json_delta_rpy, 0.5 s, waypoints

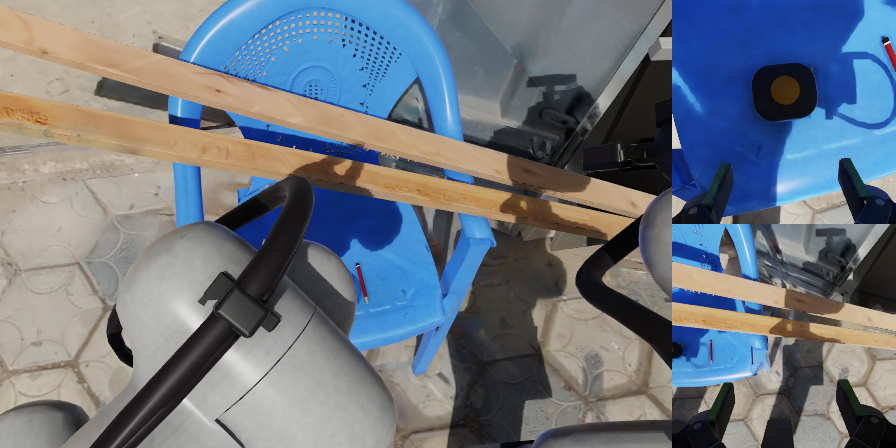R 351 -356 456, 50 0 -87, 2 -100 1, 91. L 348 71 22, 37 -8 -93, -20 -98 0, 91. Camera -13 57 1024, 46 -8 -88, -9 -99 5

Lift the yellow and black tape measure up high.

{"left": {"position": {"x": 64.7, "y": -16.4, "z": -41.1}, "rotation": {"roll": -0.2, "pitch": 0.1, "yaw": 3.0}}}
